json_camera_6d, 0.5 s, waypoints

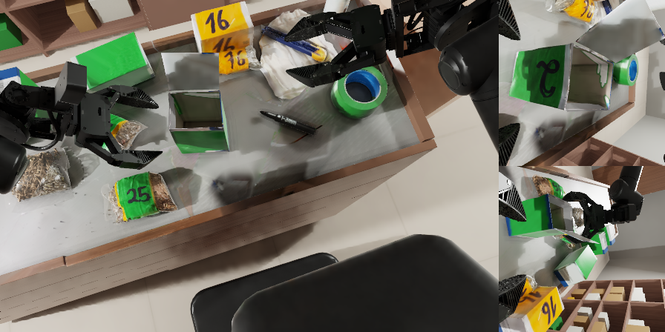R 63 -191 658, -93 15 32, -1 -92 38, 67. L -156 -67 729, 83 7 55, 16 92 -36, 95. Camera 745, 0 -27 -96
{"right": {"position": [0.063, -0.191, 0.658], "rotation": [-0.356, -0.353, -0.865, -0.011, -0.924, 0.382], "gripper": 0.067}, "left": {"position": [-0.156, -0.067, 0.729], "rotation": [0.536, -0.382, -0.753, 0.158, 0.921, -0.355], "gripper": 0.095}}

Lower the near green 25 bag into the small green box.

{"right": {"position": [0.201, -0.145, 0.701], "rotation": [-0.771, -0.422, -0.476, 0.297, -0.901, 0.317], "gripper": 0.051}, "left": {"position": [-0.154, -0.018, 0.726], "rotation": [0.784, -0.559, -0.270, 0.439, 0.807, -0.395], "gripper": 0.095}}
